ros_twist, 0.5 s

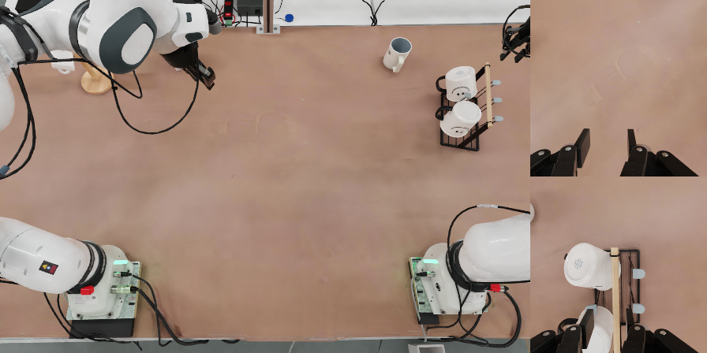R 579 -704 286, -2 -1 -100, -21 -98 2, 37. L 427 182 380, 14 -20 -97, -62 -78 8, 44. Camera -88 22 1041, 36 1 -93, 0 -100 -1

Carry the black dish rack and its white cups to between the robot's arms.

right_twist: {linear: {x: 0.001, y: -0.004, z: -0.023}, angular: {x: 0.01, y: -0.01, z: -0.02}}
right_gripper: {position: 0.037}
left_twist: {linear: {x: -0.037, y: -0.098, z: -0.033}, angular: {x: -0.03, y: -0.05, z: -0.22}}
left_gripper: {position: 0.037}
